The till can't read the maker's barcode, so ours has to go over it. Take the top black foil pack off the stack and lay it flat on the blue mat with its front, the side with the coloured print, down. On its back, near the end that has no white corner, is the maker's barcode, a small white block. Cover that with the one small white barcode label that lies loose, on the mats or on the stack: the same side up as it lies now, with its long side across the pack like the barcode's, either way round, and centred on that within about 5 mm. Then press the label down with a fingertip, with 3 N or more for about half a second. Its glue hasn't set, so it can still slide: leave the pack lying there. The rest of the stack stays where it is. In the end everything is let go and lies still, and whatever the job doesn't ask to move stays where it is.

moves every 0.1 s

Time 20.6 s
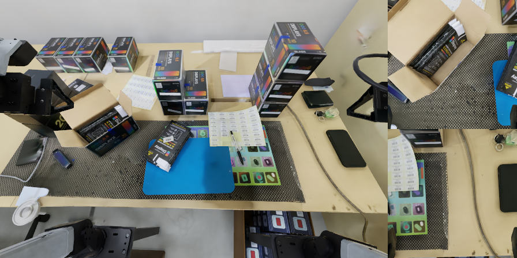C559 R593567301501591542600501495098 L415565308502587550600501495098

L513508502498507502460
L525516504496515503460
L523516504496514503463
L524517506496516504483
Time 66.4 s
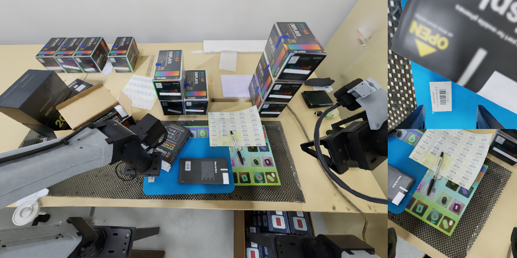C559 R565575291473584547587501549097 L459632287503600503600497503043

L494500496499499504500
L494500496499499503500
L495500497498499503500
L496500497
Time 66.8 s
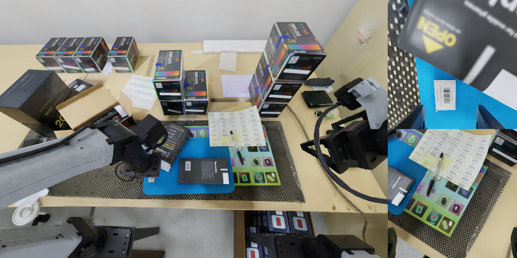C559 R565575291473584547587501549097 L458632287500600502600500504043

L497500498
hold
hold
L501499501
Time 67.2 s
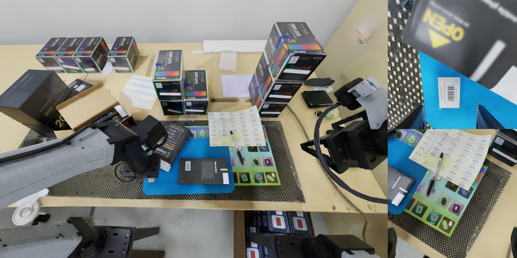C559 R565575291473584547587501549097 L458633286499600501600501504043

L501499502
L501499502
L501499502
L502499501
L502499501
L502499501
L499504501
L497509501
L497513500
L498516500
L500516502
L501515505502500498500
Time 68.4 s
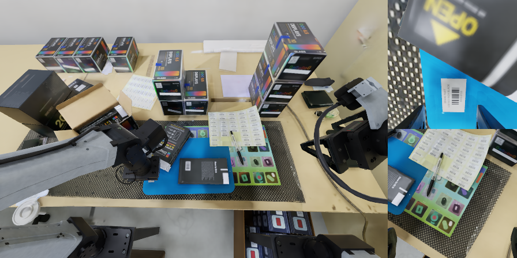C559 R565575291473584547587501549097 L457636284497600500600503504043

L502514505503500498500
L502513505503500498500
L502511505502500498500
L501510505
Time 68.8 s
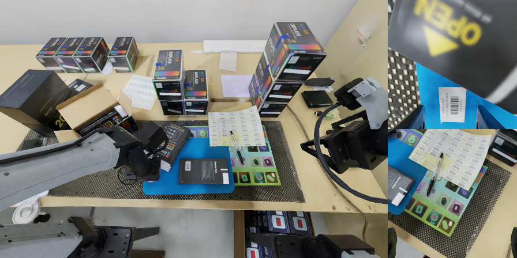C559 R565575291473584547587501549097 L457638285498600500600502504043

L501510504
L500510503
L500508503
L500507503
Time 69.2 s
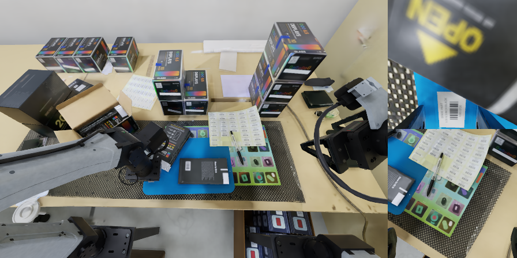C559 R565575291473584547587501549097 L457639285498600500600502504043

L501506503
L500506503
L500506503502500499495
L500506503502500499495
L500506503502500499495
L499506502501500499495
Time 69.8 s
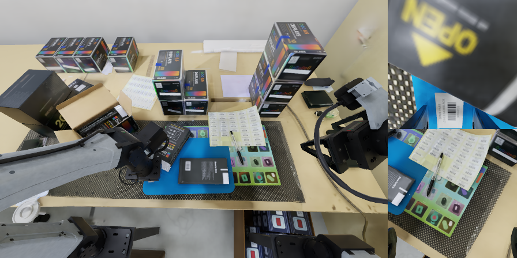C559 R565575291473584547587501549097 L458639285499600500600501504036

L498506501501500500495
L497506501501500500495
L496506501501501501495
L496506501501501501495
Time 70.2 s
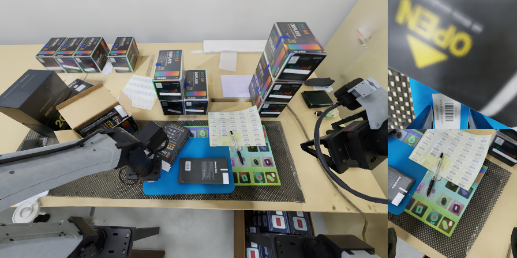C559 R565575291473584547587501549097 L458639285500600501600500504030

L496506500501501501495
L496506500501501501495
L496506500500501501495
L497506499500501501495
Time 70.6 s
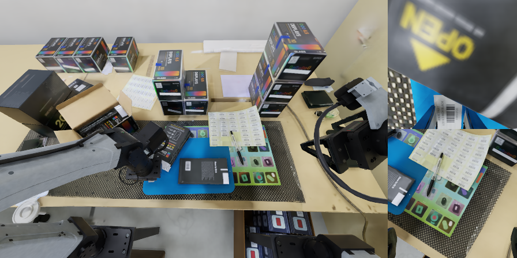C559 R565575291473584547587501549097 L458639286500600502600500504023

L497506499500501501495
L497506499500501501495
L497506498499501501495
L497506498499501501495
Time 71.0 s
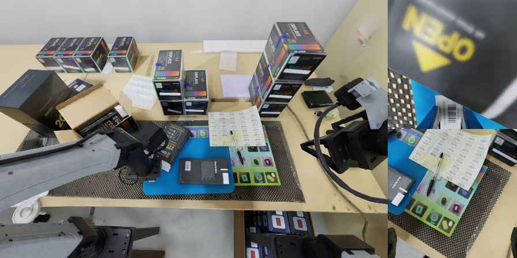C559 R565575291473584547587501549097 L458639286500600502600500504020

L497505498499501501495
L497506498499501501508
L497502498
L497498498
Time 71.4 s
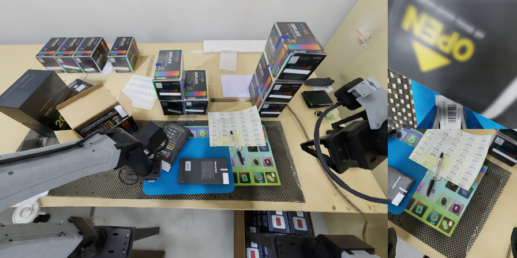C559 R565575291473584547587501549097 L458639286500600502600500504020

L497487498
L498477500
L498467500
L499458501
L499454500
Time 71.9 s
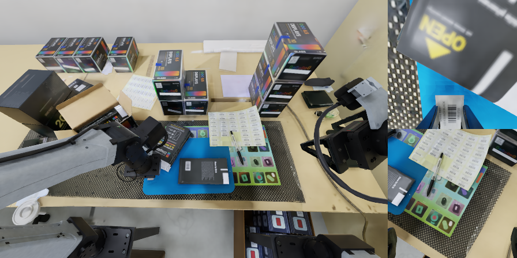C559 R565575291473584547587501549097 L458633287500600502600500505020

L498454497
L507463496
L518471498498502501500
L531480499497502501500
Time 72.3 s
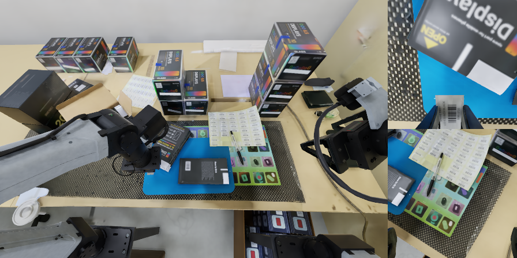C559 R565575291473584547587501549097 L462624289501600504600499503020

L539488500496502501500
L537493499496501501500
L538493500496500500500
L538491500496499500500
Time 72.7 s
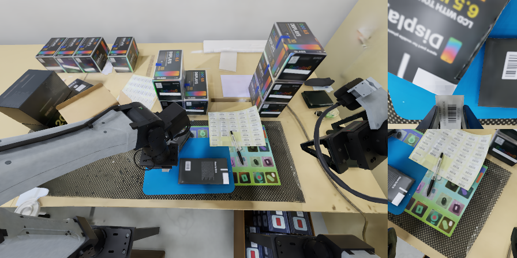C559 R565575291473584547587501549097 L474624291499600502600501499020

L537492500496499500500
L528492497496499500500
L520497494495499500500
L515500493495499500500
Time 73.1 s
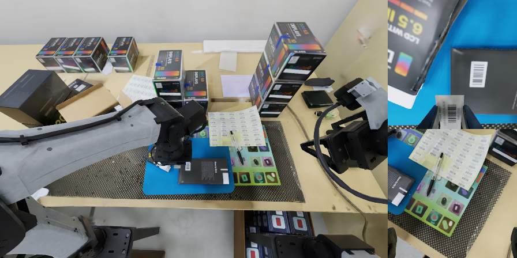C559 R565575291473584547587501549097 L482625293499600502600501499020

L515502493495499500500
L515501493496500499500
L515499495497500498500
L515498496497500497500
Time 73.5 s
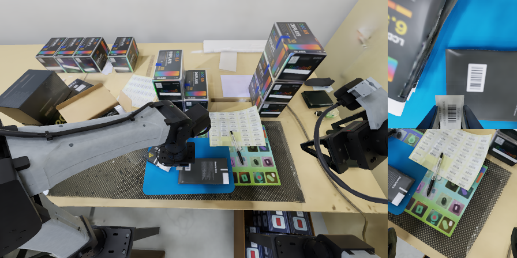C559 R565575291473584547587501549097 L483628293496600499600504499020

L517498497498500497500
L518499497498500497500
L519498498498500496500
L517496498499500496500
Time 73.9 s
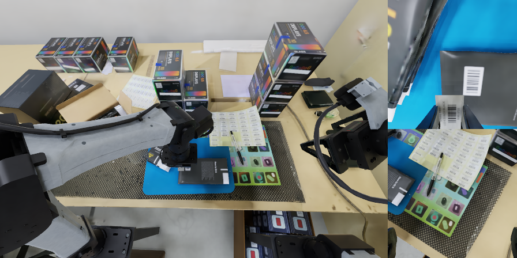C559 R565575291473584547587501549097 L485630293495600498600505499020

L515494499499499495500
L514493498499500495500
L514493498499500495500
L514493497499500496500
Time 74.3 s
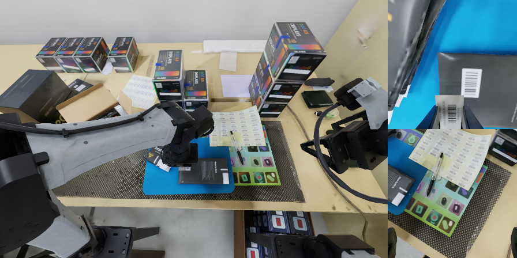C559 R565575291473584547587501549097 L485630293496600499600504499020

L513493497499500496500
L511494497498500496500
L506497497
L502499497
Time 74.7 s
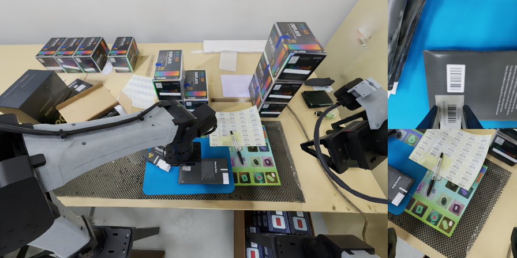C559 R565575291473584547587501549097 L489628293500600498600500499020

hold
L498500499
L498500499
L498500499
L498500499
L498500499
L498500499
L498500499
L498500499
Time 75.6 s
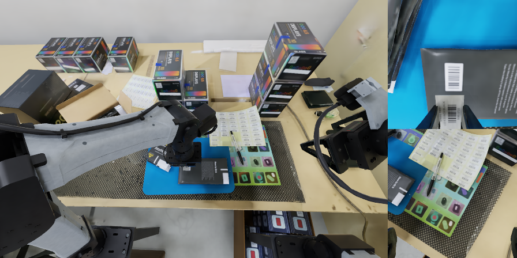C559 R565575291473584547587501549097 L489628292500600497600500499020

hold
hold
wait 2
L500506504
L500510506501500500500
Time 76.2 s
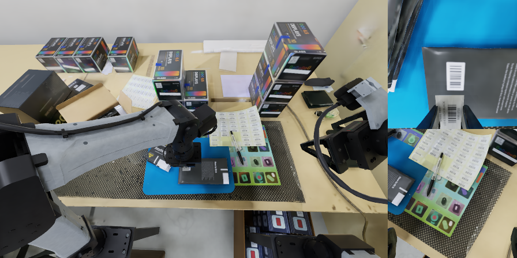C559 R565575291473584547587501549097 L488629292499600496600501499020

L501511507
L502511508503500498500
L503511509504500497500
L503513510504500497500
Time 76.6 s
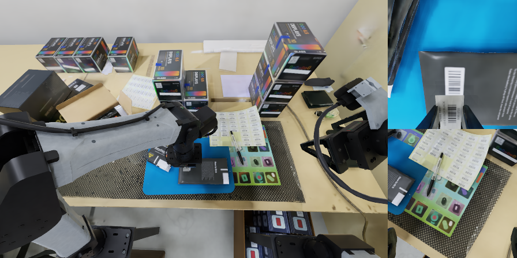C559 R565575291473584547587501549097 L489630293499600496600501499020

L501513509503500498500
L500514508503500498500
L499515507503500498500
L499514506502501498500
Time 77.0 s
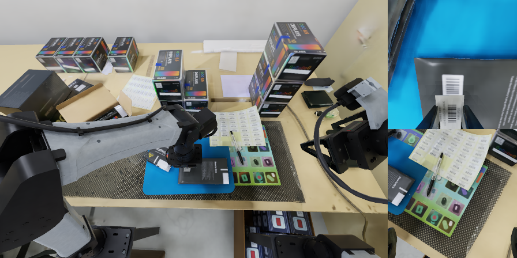C559 R565575291473584547587501549097 L489633293500600497600500499020

L500511506502501498500
L500509507502501498500
L499507506503501498500
L499507506
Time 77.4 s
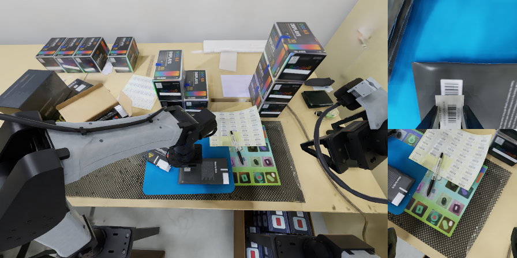C559 R565575291473584547587501549097 L490634293500600497600500499020

L498507505
L499506505
L499504505
L501501504
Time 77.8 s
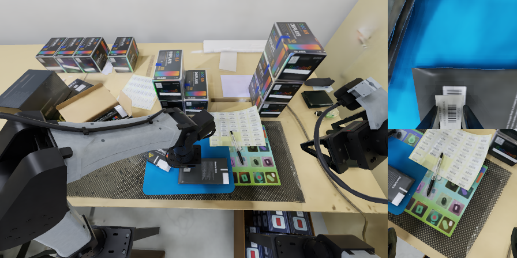C559 R565575291473584547587501549097 L489636294501600498600499499020

L501500503
hold
hold
hold
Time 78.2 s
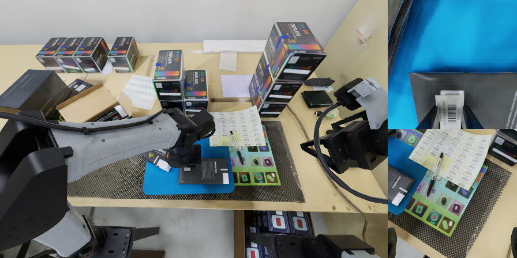C559 R565575291473584547587501549097 L489636294502600499600498498020

L499498500
L499498500
L499498500
L499498500
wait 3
L502499498
L503500498
L503501498
L503503497
L503503498
L503503498
L504502499500500500514
L504502499500500500514
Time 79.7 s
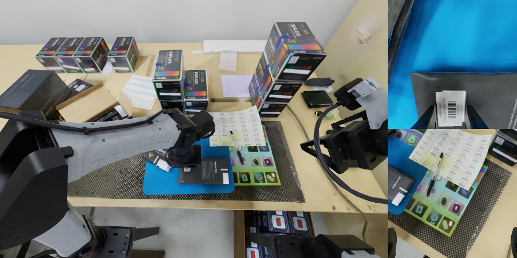C559 R565575291473584547587501549097 L489636294502600499600498498029

L504502499500500500508
L504502498
L504502499
L503502500
L503502500
L503502500
L502499500
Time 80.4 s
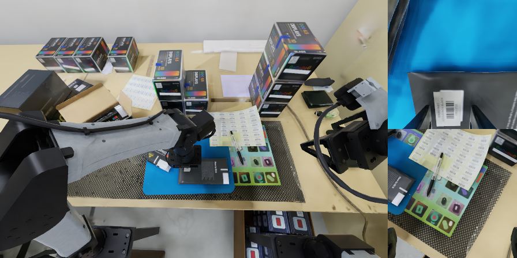C559 R565575291473584547587501549097 L490636294502600499600498498033

L501495501
L501491501
L501487501
L499489500
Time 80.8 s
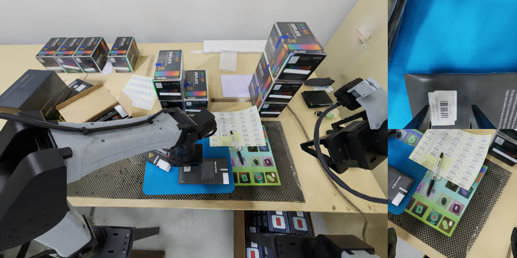C559 R565575291473584547587501549097 L491635295503600500600497498033

L496492498
L494494496498499502500
L494494496498499502500
L495494496498499502500
L495494496
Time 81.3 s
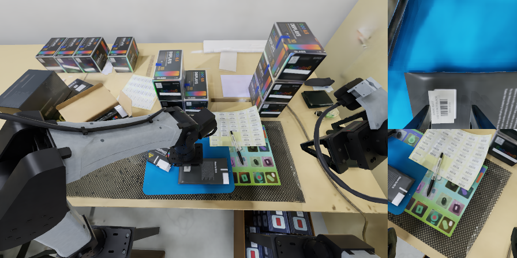C559 R565575291473584547587501549097 L491635295503600499600497498033

L496494497
L497495498
L498496499
L500496500
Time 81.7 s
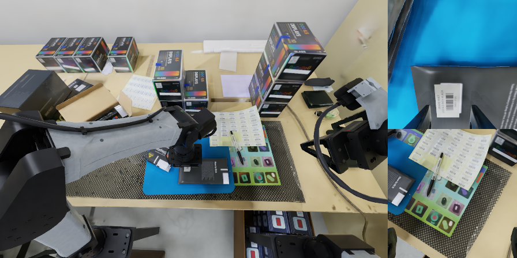C559 R565575291473584547587501549097 L490634294501600498600499499033

L501496501
L502497502
L501497501
L501497501
L501498501
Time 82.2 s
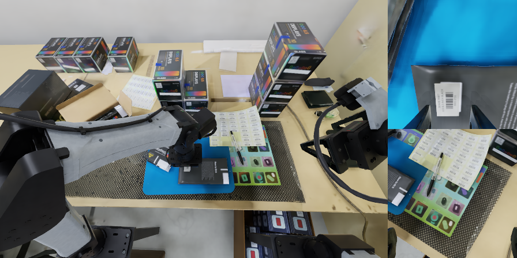C559 R565575291473584547587501549097 L490634294501600498600499499033

L501498501
hold
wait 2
L502501499500500500509
L502503499500500500509
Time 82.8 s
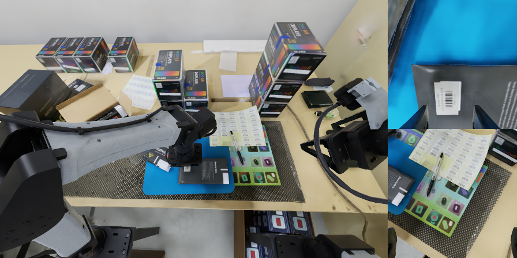C559 R565575291473584547587501549097 L490633294501600498600499499040

L502506499
L502509499
L502511499
L502513499
L502515499
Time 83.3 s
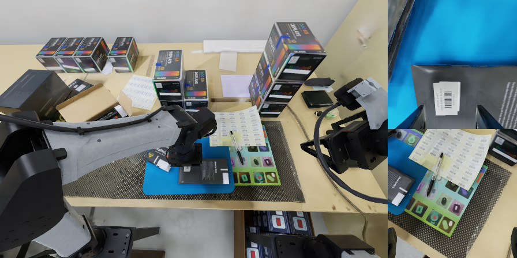C559 R565575291473584547587501549097 L490633294502600499600498499042

L501517499
L500519498
L500519498
L500519498
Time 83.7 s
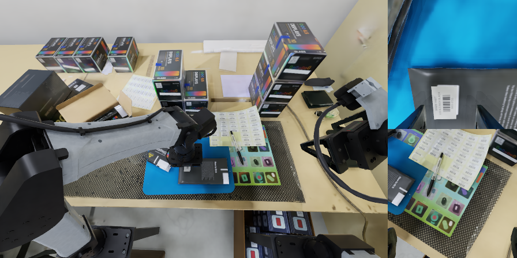C559 R565575291473584547587501549097 L490634295503600499600497499042

L500519497
L499519497
L499519497
L499518497
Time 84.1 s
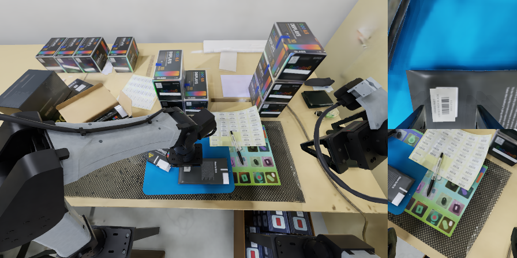C559 R565575291473584547587501549097 L491635295503600500600497499042

L499517497
L499517497
L499517497
L498516497
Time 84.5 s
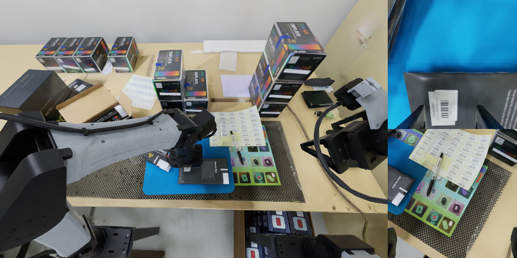C559 R565575291473584547587501549097 L491636294503600500600497499042

L499513497
L499507498
L499507498
L498507497
L498507498
L498507498
L498507498
L498507498
L498507497
L498507497
L498507498
L498507498499500501495
L498507498499500501495
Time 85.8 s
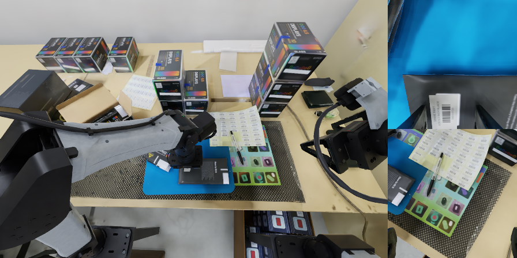C559 R565575291473584547587501549097 L490637294502600499600498499039

L498507498499501501495
L499507498499501501495
L500506498499501501495
L501506498499501500495
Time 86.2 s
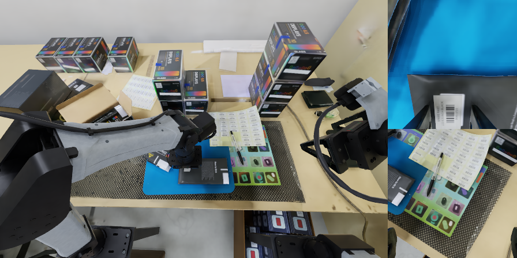C559 R565575291473584547587501549097 L489637294500600500600500499033

L501506498499501500495
L501506498499501500495
L502506498499501499495
L502506498
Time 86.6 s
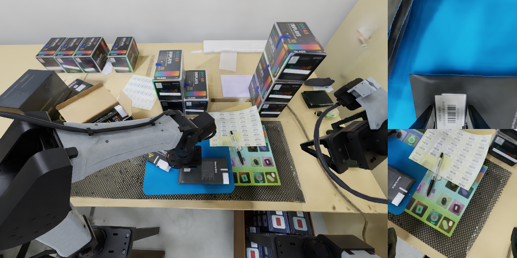C559 R565575291473584547587501549097 L489637294500600500600500499027

L502506498
L502506498
L502506498
L502506498
L502506498
L502506498499501499508
L502506498499501499508
L501506498499500500505
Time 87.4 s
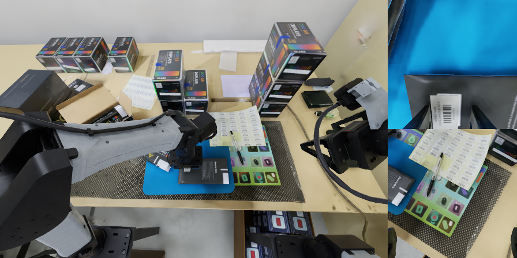C559 R565575291473584547587501549097 L490637294501600500600499499034

L499506498
L499506498
L499506498
L499500498
L498494498
L498490499
L499485500
L499485500
L500486500
L500486500
L500486500
L500486500
L500486500
L500488500
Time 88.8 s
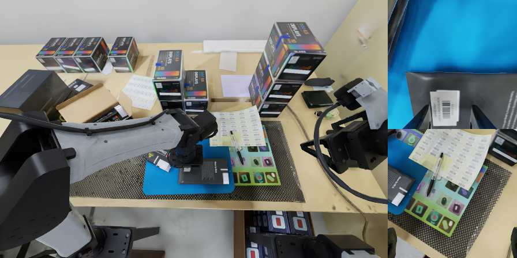C559 R565575291473584547587501549097 L490636295501600500600499499034

L499491499
L498493499
L500495500
L501495500
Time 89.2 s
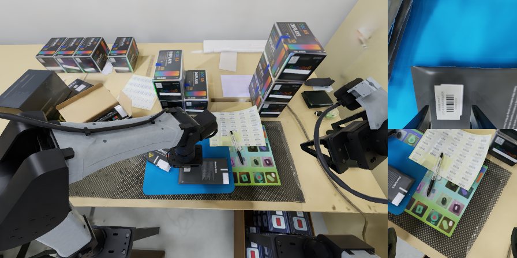C559 R565575291473584547587501549097 L490635294499600499600501499034

L502495501
L502495501
L502495502
L502496502
L502497501
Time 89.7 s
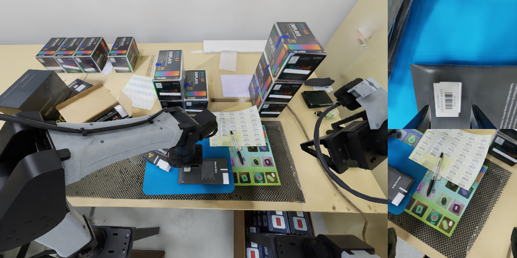C559 R565575291473584547587501549097 L490634294500600499600500499034

L501499501
hold
hold
hold
L501500501500501499466
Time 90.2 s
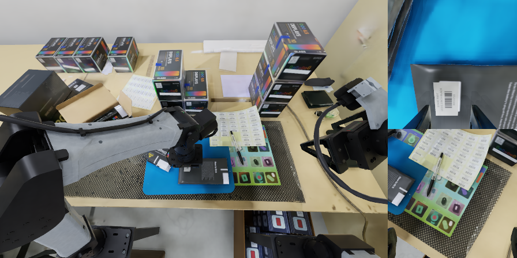C559 R565575291473584547587501549097 L490634294500600499600500499023

L501500501500501499466
L501500500500501499488
hold
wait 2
L497504500
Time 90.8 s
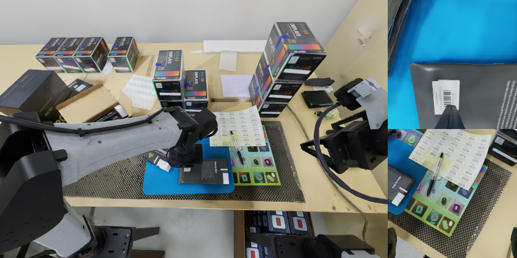C559 R565575291473584547587501549097 L490633294501600499600499499000

L494506500
L494509500
L495511500
L497512501
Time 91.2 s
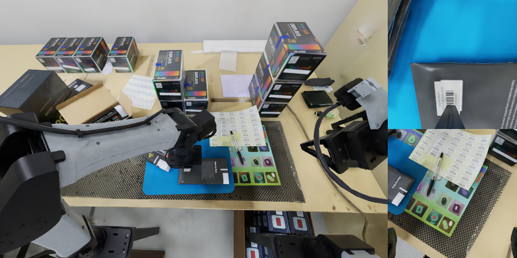C559 R565575291473584547587501549097 L490634293502600499600498498000

L497512501
L497514501
L496514500
L496513500
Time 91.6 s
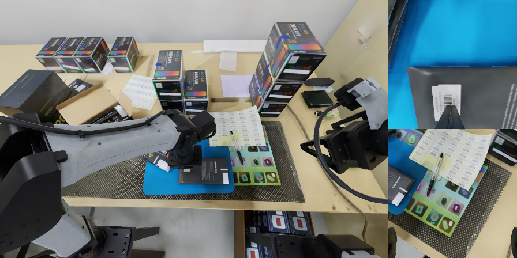C559 R565575291473584547587501549097 L490635294503600500600497498000

L496512500
L497511500
L498511501
L499511501
